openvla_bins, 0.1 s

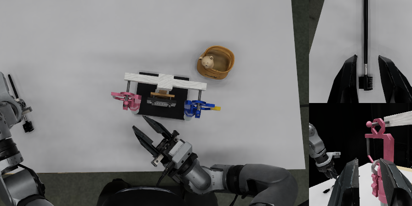R -27 45 848, -70 -69 -17, 65 -72 24, 25. L -340 8 1001, -12 -14 98, 92 -39 6, 25. Camera 1028, 0 -18 -98

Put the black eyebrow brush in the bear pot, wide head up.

128 128 128 128 128 128 79 128 128 130 128 128 128 77
